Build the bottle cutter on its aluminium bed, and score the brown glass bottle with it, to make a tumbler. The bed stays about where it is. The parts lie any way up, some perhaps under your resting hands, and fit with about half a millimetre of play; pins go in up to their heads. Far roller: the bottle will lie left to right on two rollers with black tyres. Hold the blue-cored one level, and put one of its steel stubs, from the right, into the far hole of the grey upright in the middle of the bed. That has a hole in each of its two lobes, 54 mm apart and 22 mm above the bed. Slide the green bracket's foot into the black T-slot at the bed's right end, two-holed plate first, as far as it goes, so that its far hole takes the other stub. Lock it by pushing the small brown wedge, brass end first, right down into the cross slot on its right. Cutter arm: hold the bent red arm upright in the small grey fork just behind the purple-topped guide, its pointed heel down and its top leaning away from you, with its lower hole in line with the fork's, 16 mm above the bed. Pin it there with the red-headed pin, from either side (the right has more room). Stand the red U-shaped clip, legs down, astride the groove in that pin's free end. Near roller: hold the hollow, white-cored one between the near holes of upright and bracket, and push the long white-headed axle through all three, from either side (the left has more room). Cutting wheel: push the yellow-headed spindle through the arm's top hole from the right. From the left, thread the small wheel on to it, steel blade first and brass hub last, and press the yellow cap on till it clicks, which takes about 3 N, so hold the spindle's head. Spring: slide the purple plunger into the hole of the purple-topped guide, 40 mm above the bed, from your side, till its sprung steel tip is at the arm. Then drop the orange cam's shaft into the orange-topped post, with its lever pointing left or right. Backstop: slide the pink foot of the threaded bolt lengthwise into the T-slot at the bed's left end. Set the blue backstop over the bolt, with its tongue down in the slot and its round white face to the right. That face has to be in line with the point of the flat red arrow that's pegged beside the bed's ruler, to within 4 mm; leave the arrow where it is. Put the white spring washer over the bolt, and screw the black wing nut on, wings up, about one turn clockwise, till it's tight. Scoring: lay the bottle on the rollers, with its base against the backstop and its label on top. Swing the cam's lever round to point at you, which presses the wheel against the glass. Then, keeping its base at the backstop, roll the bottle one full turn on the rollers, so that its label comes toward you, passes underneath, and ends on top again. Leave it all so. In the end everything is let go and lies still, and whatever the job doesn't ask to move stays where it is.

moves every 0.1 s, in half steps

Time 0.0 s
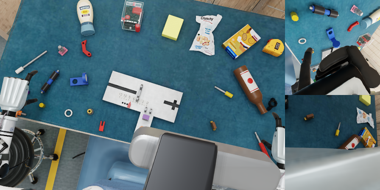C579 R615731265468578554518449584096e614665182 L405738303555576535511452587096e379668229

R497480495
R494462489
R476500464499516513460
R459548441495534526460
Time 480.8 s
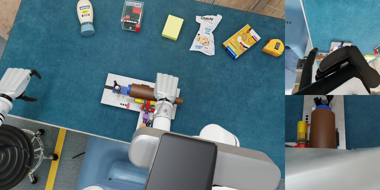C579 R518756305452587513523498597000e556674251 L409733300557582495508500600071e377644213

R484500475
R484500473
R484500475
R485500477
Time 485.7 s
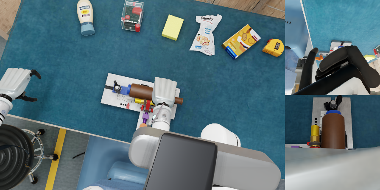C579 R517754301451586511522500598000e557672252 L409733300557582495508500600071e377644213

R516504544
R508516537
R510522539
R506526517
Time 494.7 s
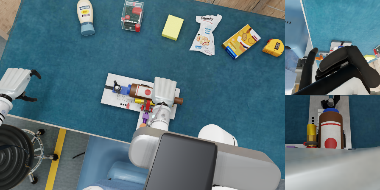C579 R516755301452587512523499597000e556675251 L409733300557582495508500600072e377644213

R491502488
R492502490
R494492489
R496484491
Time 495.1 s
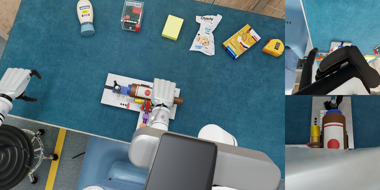C579 R515755299451587511522500597000e555675251 L409733300557582495508500600072e377644213

R499486496
R500490502
R498496500
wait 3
R500470500
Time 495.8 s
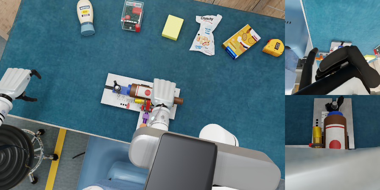C579 R515753298451587511522501597000e556672252 L409733300557582495508500600072e377644213

R502444500
R514414499
R525402495
R560420483502502502540
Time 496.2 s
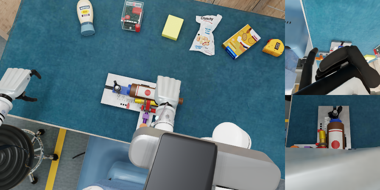C579 R519738297451586511522500598006e563662252 L409733300557582495508500600072e377644213

R586446471503502503540
R607478463500502502540
R607492465500502502540
R608512477498502500540
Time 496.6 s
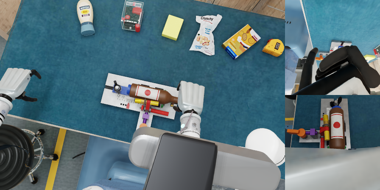C579 R538733291449585512523500597065e580655246 L409733300557582495508500600072e377644213

R607522493498502500536
R616522489500502502522
R627518481500502502510
R631510462498504500500
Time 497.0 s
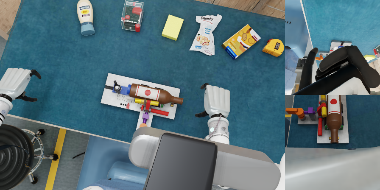C579 R560737288447584513523500597090e597650232 L409733300557582495508500600072e377644213

R631502451500504500500
R620492439
R612486431498502500500
R598480432
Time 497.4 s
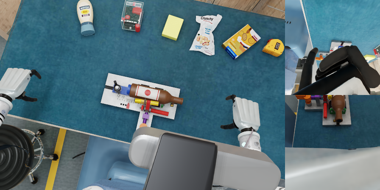C579 R581734277445582514524500597091e608641212 L409733300557582495508500600072e377644213

R596484432500502498500
R600490444
R612500451498502498500
R612504458
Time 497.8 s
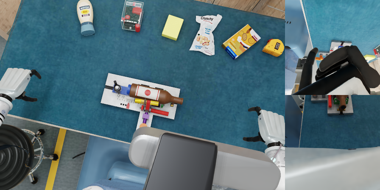C579 R600732267443581515525500597091e609634198 L409733300557582495508500600072e377644213

R604504459
R579502469
R564502476499502496500
R532502487
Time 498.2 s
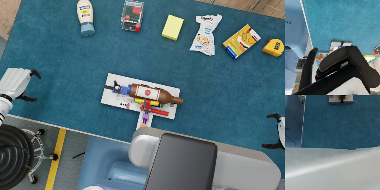C579 R614732262444582515526500596091e609633194 L409733300557582495508500600072e377644213

R513502493
hold
hold
hold
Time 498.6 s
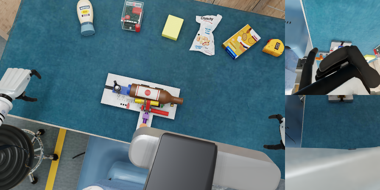C579 R615732261445582515526500596091e609633194 L409733300557582495508500600072e377644213

hold
hold
hold
hold
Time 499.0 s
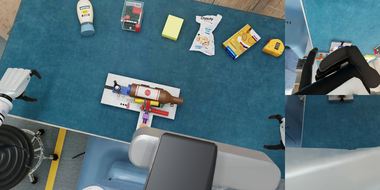C579 R615732261445582515526500596091e609633194 L409733300557582495508500600072e377644213

hold
hold
hold
hold
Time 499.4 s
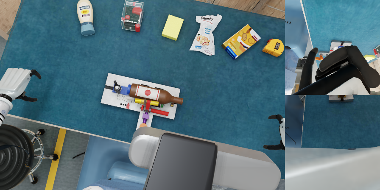C579 R615733261445582515526500596091e609633194 L409733300557582495508500600072e377644213

done
